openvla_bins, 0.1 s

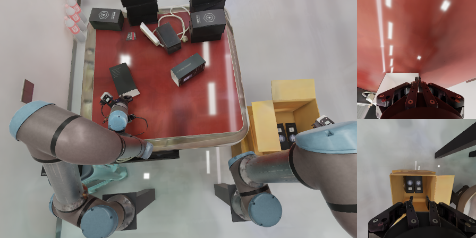R 659 82 939, 3 5 100, -100 5 3, 40. L -318 -121 1074, -21 -44 87, -93 37 -4, 3. Camera 1008, -4 -28 -96

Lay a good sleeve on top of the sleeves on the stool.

128 128 128 128 128 128 115 128 128 126 128 128 128 0
